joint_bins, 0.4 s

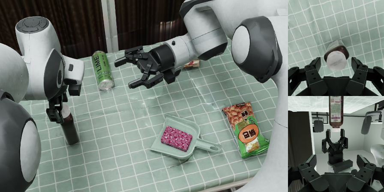R joints -15 40 16 -106 67 85 -9, 521 -10 205, -32 95 1, -95 -32 0, 85. L joints -6 -2 -3 -143 0 141 48, 460 181 162, 0 0 -100, -98 20 0, 64. Camera -145 49 1019, 58 -10 -81, -18 -98 0

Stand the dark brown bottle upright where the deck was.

128 128 128 128 128 128 128 255 128 119 128 132 127 114 129 255
